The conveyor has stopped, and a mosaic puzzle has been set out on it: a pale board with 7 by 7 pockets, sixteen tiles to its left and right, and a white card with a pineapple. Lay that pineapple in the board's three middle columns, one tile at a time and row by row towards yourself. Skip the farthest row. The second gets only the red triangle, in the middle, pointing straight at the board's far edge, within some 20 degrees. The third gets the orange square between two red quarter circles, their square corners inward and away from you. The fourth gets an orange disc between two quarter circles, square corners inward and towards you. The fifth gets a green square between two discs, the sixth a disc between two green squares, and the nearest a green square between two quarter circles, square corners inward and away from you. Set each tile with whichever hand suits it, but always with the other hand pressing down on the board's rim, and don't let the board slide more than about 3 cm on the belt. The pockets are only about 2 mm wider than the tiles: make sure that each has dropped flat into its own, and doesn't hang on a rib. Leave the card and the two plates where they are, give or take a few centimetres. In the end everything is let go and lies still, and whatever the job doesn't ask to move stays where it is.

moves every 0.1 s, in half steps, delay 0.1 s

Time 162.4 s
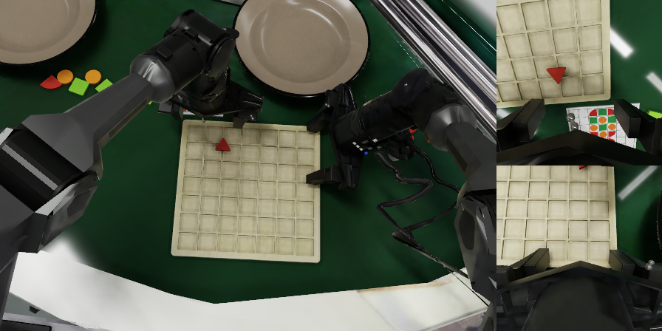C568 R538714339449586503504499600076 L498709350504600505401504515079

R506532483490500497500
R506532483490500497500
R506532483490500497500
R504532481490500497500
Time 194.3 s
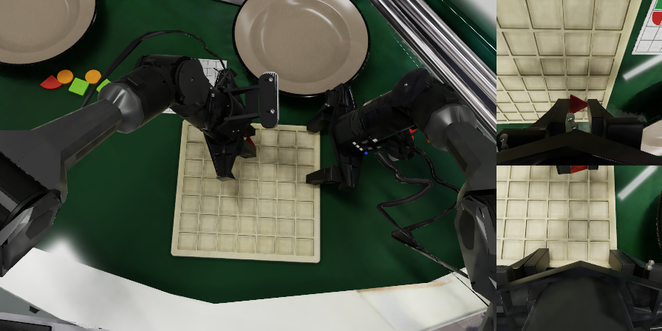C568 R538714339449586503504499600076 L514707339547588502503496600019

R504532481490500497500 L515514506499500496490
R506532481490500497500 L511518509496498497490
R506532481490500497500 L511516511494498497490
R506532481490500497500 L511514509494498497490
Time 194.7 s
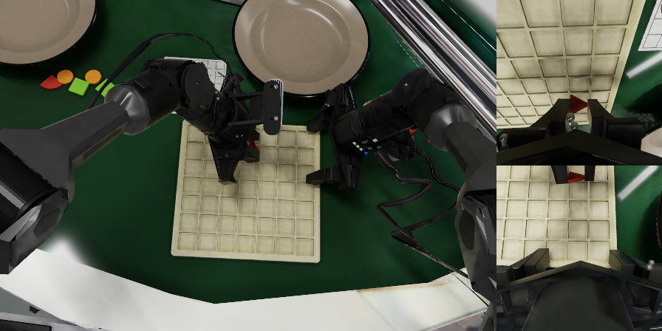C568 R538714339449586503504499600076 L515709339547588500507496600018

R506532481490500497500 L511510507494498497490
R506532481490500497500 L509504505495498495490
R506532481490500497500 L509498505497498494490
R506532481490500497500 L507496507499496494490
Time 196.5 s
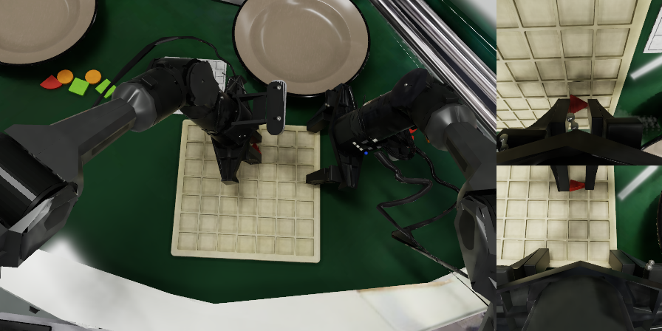C568 R538714339449586503504499600076 L516712339546589497508499600019

R506532481490500497500 L503516510498500500490
R506532481490500497500 L503516510
R506532481490500497500 L503516508498498500490
R506532481490500497500 L503514504
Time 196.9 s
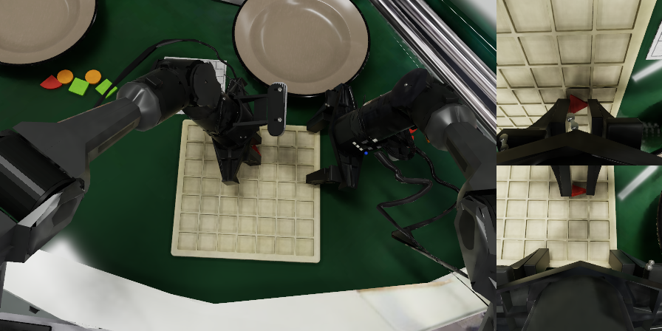C568 R538714339449586503504499600076 L516714339545589496508500600019

R506532481490500497500 L501514504496498501490
R506532481490500497500 L501516492
R506532481490500497500 L500516484494500503490
R504532481490500497500 L499518476494502503490
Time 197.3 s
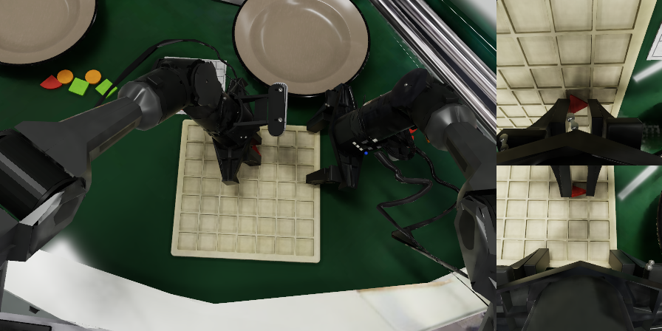C568 R538714339449586503504499600076 L516715339545589496509500600018

R506532481490500497500 L498520468492502503490
R506532483490500497500 L486520474492500503490
R506532483490500497500 L475518481492496503490
R506532481490500497500 L478516485492496503490
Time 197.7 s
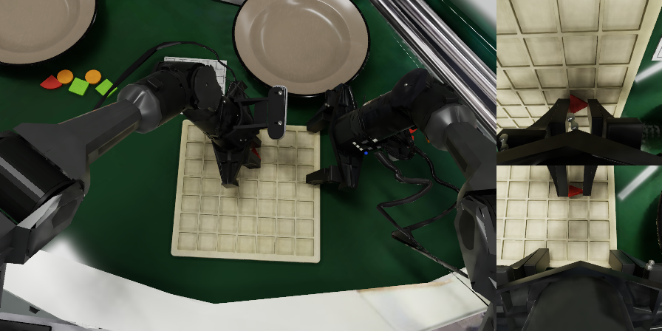C568 R538714339448586503504499600076 L516715338544590496508500600019

R506532481490502497500 L484514484492498503490
R506532483490502497500 L484518484490498503490
R506532483490500497500 L482520482490498503490
R506532483490500497500 L476520489490496503490
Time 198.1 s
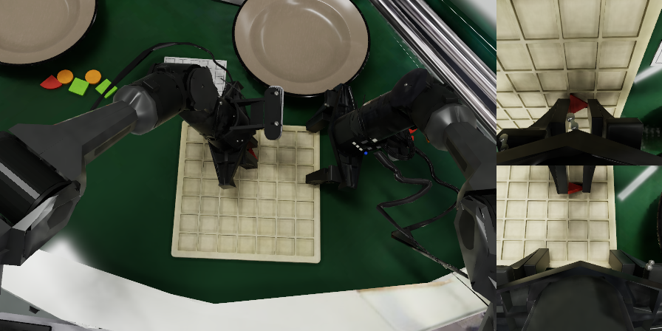C568 R538714339448585503504499600076 L514715338544590497507500600019

R506532483490502497500 L471518498490494503490
R506532483489502495500 L475516497492494503490
R508532483489502495500 L479514497492496501490
R508532483489500495500 L479518497492496503490
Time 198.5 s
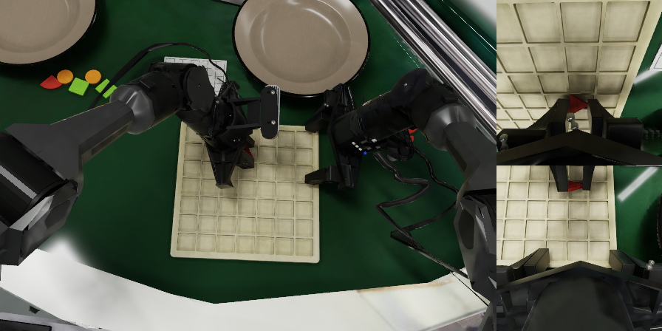C568 R537714339448585503504499600076 L513715338544590496506501600018

R510532483489500495500 L479520495492496503490
R510532483489500495500 L486520488492498503490
R510532483489502495500 L492520483492500503490
R510532483489502495500 L493518481492502503490
R510532483489500495500 L497512492494500501490
R510532483489500495500 L499504504498500498490
R510532483489502495500 L497506504
R510532483489502495500 L498506500
R510532483489502495500 L498506500
R510532483489500495500 L498506500
R510532483489500495500 L498506500
R510532483489500495500 L498506500
R510532483489502495500 L498506502
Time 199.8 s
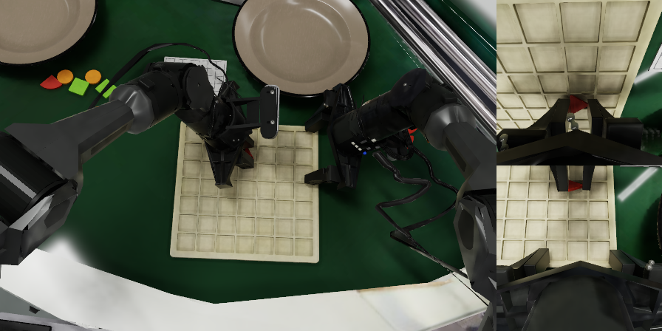C568 R537714339448585503504499600076 L513715338544590496507501600018

R510532483489502495500 L498506502
R510532483489502495500 L498506500
R510532483489500495500 L498506500
R510532483489500495500 L498506502
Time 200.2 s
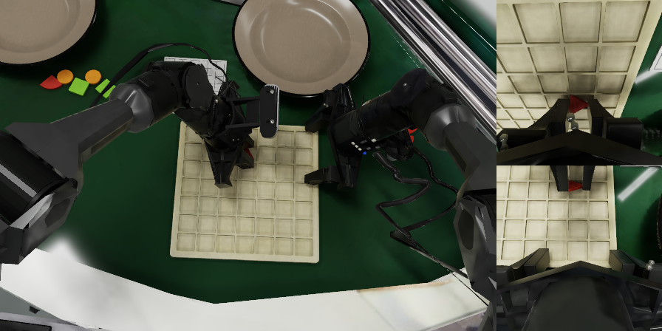C568 R537714339448585503504499600076 L513715338544590495507502600019

R508530483489500495500 L498506500
R508530483489500495500 L498506500
R510530483490500497500 L495512493496498503490
R508530483489500495500 L492520483493498505490
R508530483489500495500 L492516485494498503490
R508532483489500495500 L494512487
R508530483489500495500 L492516485495500505490
R510530483490500497500 L490520485495500505490
R508530483490500497500 L485518490495496505490
R508530483489500495500 L479518497495494505490
R508530483489502495500 L479516497494496503490
R508530483489500495500 L481514496494496503490
R510530483489500495500 L481516496495496505490
R508530483489500495500 L479520495495498505490
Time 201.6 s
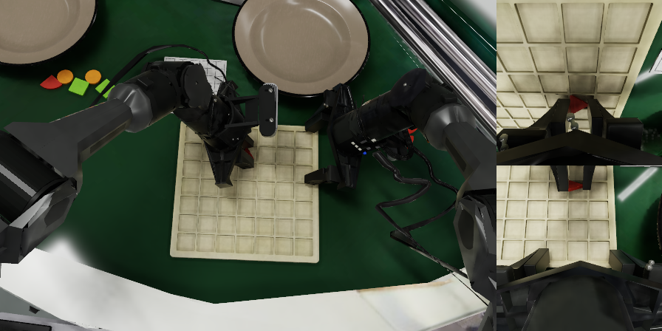C568 R537714339448585503504499600076 L513715338545589495505503600018

R508530483490500497500 L486518488495500505490
R510532483489500495500 L492518483497502504490
R510532483489500495500 L492518483497502504490
R508530483489500495500 L495512495499502504490
R508530483489500495500 L499504504500500502490
R510530483489500495500 L498504502
R510530483490500497500 L496506501
R508530483489500495500 L496506503
R510530483489500495500 L498506502
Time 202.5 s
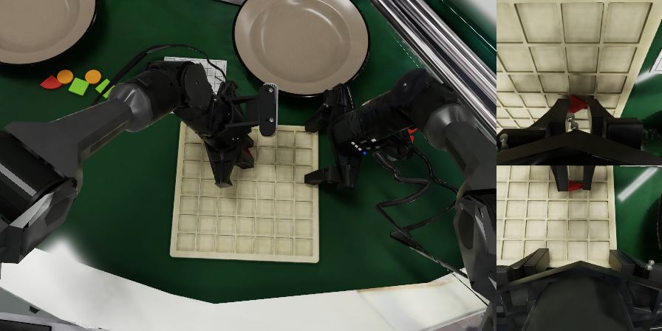C568 R537714339448585503504499600076 L513715338545589495506503600019

R510530483490500497500 L496506501
R508530483489500495500 L496506501
R510530483489500495500 L496506503
R510530483489500495500 L496506503
R508530483489500495500 L496506501
R508530483490500497500 L496506501
R510530483489500495500 L496506503
R510530483489500495500 L496506501
R508530483489500495500 L496506501
R510530483489500495500 L498506500500500502514
R510530483490500497500 L498504502500500500510
R510530483489500495500 L498500500500500500505
R510532483489500495500 L500498502
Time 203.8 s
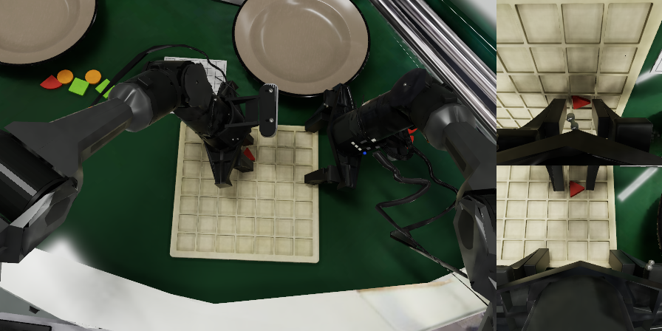C568 R537714339448585503504499600076 L513715338545589495506503600028

R508530483489502495500 L500490502502498498500
R508530483489500495500 L500482500
R510530483489500495500 L500476500506500497500
R510530483489500495500 L500468500507500495500
R508530483489500495500 L502462502507500495500
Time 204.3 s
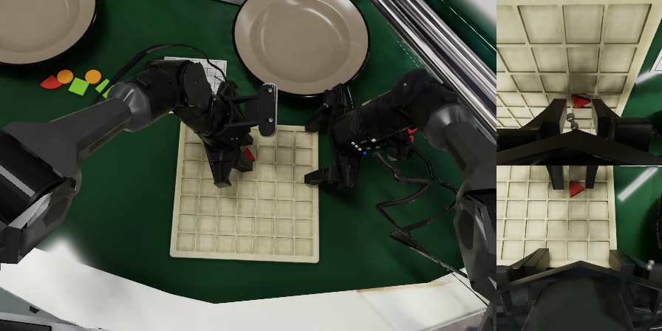C568 R537714339448585503504499600076 L513714338545589495506503600028

R508530483490500497500 L503460504507498495500
R510530483489500495500 L503470504505498495500
R510530483489500495500 L503478504505498495500
R510530483490500497500 L503486504
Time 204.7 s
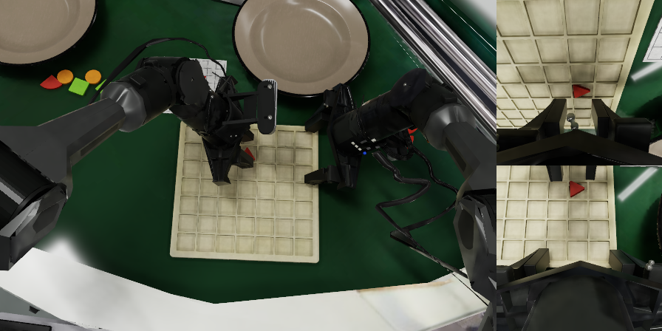C568 R537714339448585503504499600076 L513710338546589497507500600028

R508530483489500495500 L503488504
R510532483489500495500 L503486504
R510532483489500495500 L503486504
R508530483489500495500 L504486503
R508530483489500495500 L504488503
R510530483490500497500 L504488503
R510530483489500495500 L504488503
R510532483489500495500 L504488503
R508530483489500495500 L504488503
R508530483489500495500 L504488501
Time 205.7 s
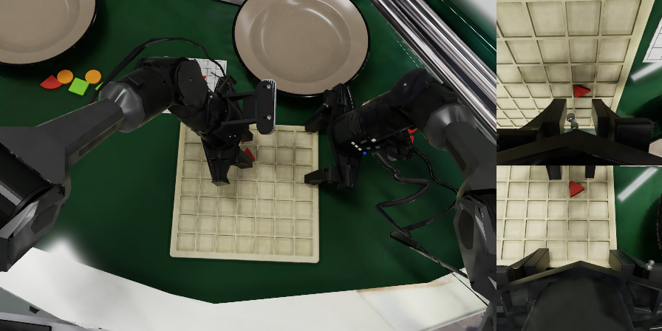C568 R537714339448585503504499600076 L512710337546589497506500600028

R510530483489500495500 L504490501
R508530483490500497500 L502490502
R510532483489500495500 L504492501
R510530483489500495500 L504492503
R505516491496500499500 L504492503
R500500500500500500500 L504492503
R500486500502500500500 L504492503
R502474498506500499500 L504492503
R502464498508500501500 L504492503
R502454498510500501500 L503494504
R517458504519490493494 L502496502
R533466508526478486494 L502496502
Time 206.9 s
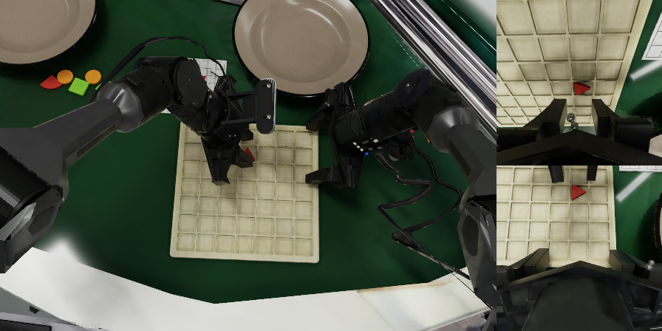C568 R537711338448585505503496600075 L513709337547588497506500600028

R548474510532470480490 L503498504
R558478512535466477493 L503498504
R560478514535466477490 L503498504
R560480514533464475493 L503498504
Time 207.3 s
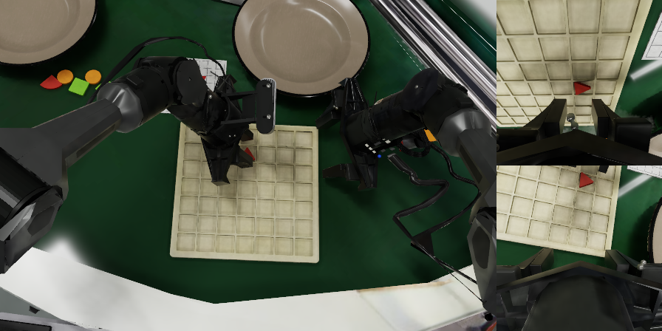C568 R543709339455589509486483598063 L512709337547588497506500600028

R561480516531464474490 L503498504
R561480516531464474493 L503498504
R563480516531464474490
R563482518531464472492
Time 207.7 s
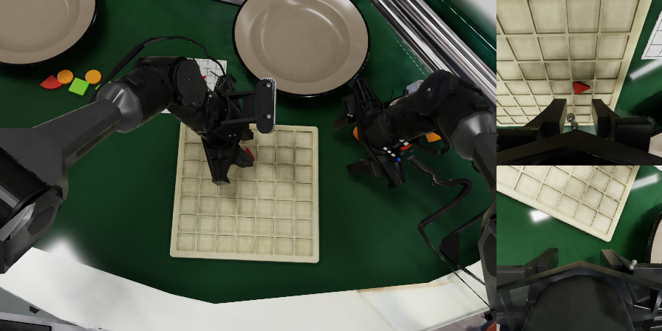C568 R551708339463592512463474589051 L513709337547588498506500600028

R563482518531464472490
R563482520528462470493
R565482520526462470490
R565484522526462468492
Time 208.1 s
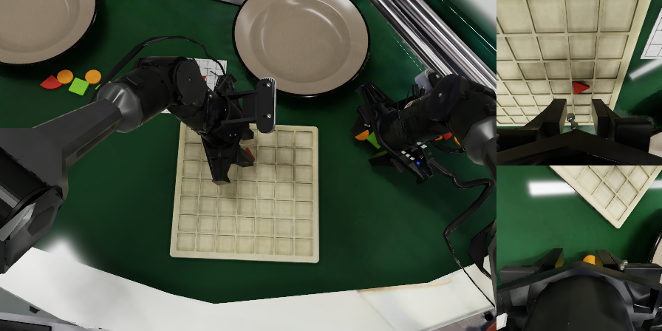C568 R559708340471595516442470576038 L513709338547588498506499600028

R565484522526462468490
R565484522524462469493
R567484521524460467490
R568484523522460467493
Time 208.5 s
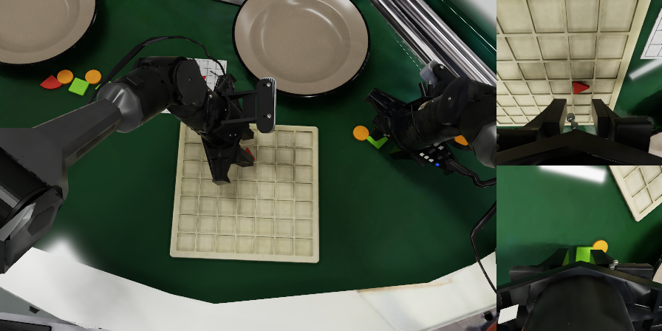C568 R567708340480596518423473559025 L513709338547588498506499600028

R568484523522460467490
R568484525520460467492
R568486525520460465492
R568486525518460465495
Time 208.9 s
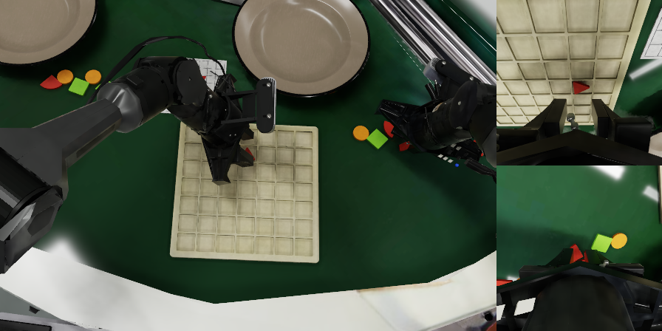C568 R575709341489597520410482538013 L513709338547588498506499600028

R566486524516462468490
R559486522514464470492
R552488523515470474500
R539488521513480480500
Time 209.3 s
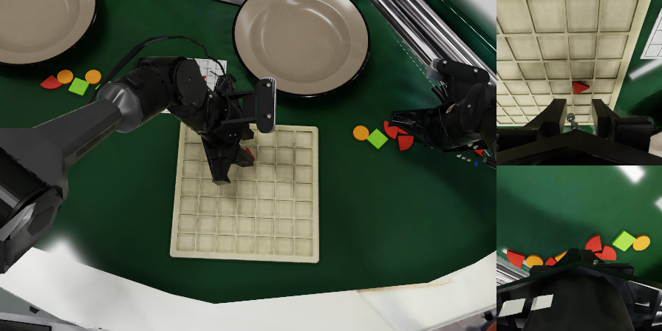C568 R583709342497597523402493519000 L513709338547588498506499600028

R527496519510490487500
R520500517507494491500
R518504518505496493500
R517504520505498493500
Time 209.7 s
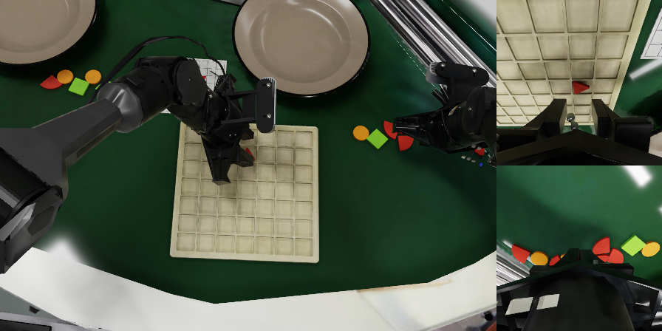C568 R585711342499598522401497513000 L513709338547588498506499600028

R517500520507498493500
R517496522507498493500
R517488524509498495500
R518484526511498494500
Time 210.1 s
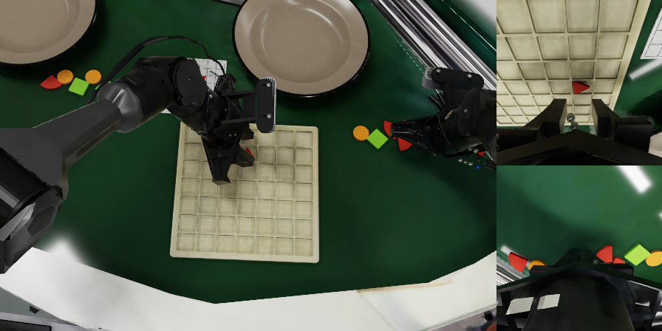C568 R585714341499598519401497513000 L513709338547588498506499600028

R518480526511498494500
R518480526513498494500
R517480524513498494500
R517480524511498494500
R517480522511498494500
R515480522511498494500
R515480522511498494500
R515480522511498494500
R515480522511500494500
R515480522511498494500
R515480522511498494500
R515480522511498494500
R515480522511498494500
R515480522511500494500
R513482520511500494500
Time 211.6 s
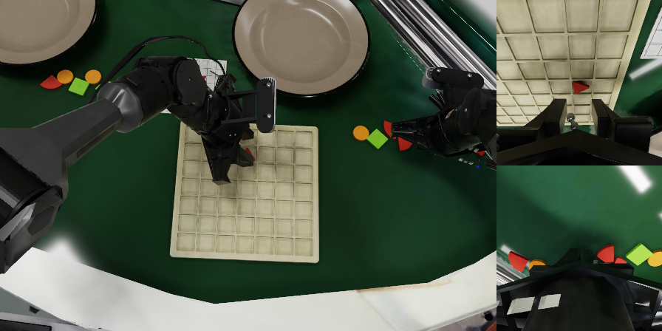C568 R585714342500598520401497512000 L513709338547588498506499600028

R510484517509500495500
R510486513508500497500
R508486511506500497500
R508486511506500497500
